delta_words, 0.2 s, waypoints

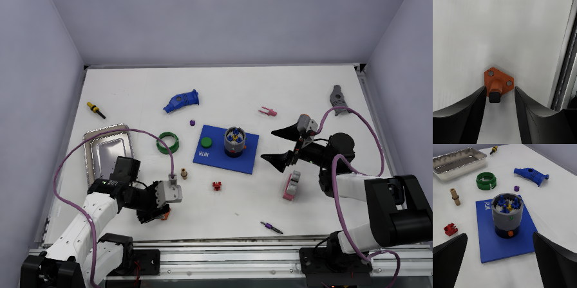R 168 811 464, -91 1 42, 42 0 91, 85. L -162 921 296, 62 77 11, 20 -2 -98, 37. Camera 969, 0 87 50, 100 -1 0

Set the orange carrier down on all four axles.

R right 0 tipaway 0 open 1 L right 1 down 1 away 6 tipaway 1 close 1
